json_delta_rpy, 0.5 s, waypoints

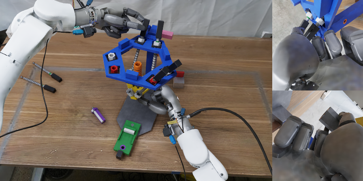R 526 23 171, 26 95 -16, -96 27 -1, 31, tips -31 -146 235, -29 -189 237, -7 -141 131, 15 -145 126, 32 -144 124. L 636 16 362, -32 -88 -35, 89 -14 -44, 27, tips -49 142 237, -47 177 237, -18 134 146, 1 139 144, 16 150 121. Camera 2 10 853, 61 3 -79, 5 -100 1

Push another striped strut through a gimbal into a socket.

{"right": {"position": {"x": 0.6, "y": -0.8, "z": -1.4}, "rotation": {"roll": -0.1, "pitch": 0.1, "yaw": -0.1}, "grip": 0.00, "thumb": {"thumb_x": 0.0, "thumb_y": 0.1, "thumb_z": 0.0}, "index": {"index_x": 0.2, "index_y": 0.8, "index_z": -0.2}, "ring": {"ring_x": 0.0, "ring_y": 0.0, "ring_z": -0.1}, "little": {"little_x": 0.0, "little_y": 0.1, "little_z": 0.1}}, "left": {"position": {"x": 7.5, "y": 51.6, "z": -1.4}, "rotation": {"roll": 7.2, "pitch": -3.8, "yaw": -2.8}, "grip": 0.32, "index": {"index_x": 0.2, "index_y": -0.6, "index_z": -0.2}}}
